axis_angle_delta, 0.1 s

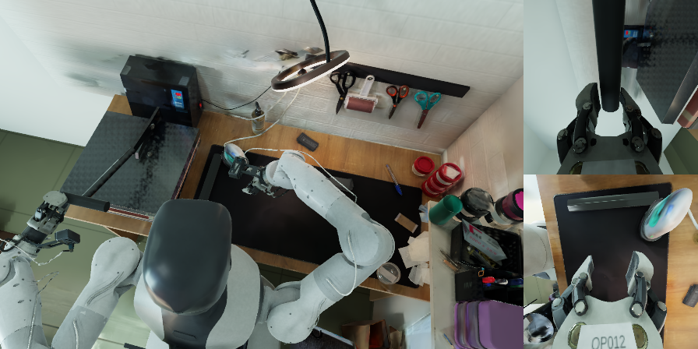R 387 -10 160, 3 58 -81, 100 -7 -1, 61. L 135 478 332, 98 -22 2, 2 -1 -100, 35. Camera -55 -176 1234, 41 11 -91, 25 -97 0

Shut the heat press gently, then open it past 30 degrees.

right rotation: -0.84 -0.11 0.54 0.2; gripper: 6.0
left position: 0.7 0.0 2.8; rotation: 0.44 -0.82 -0.36 1.3; gripper: 0.0
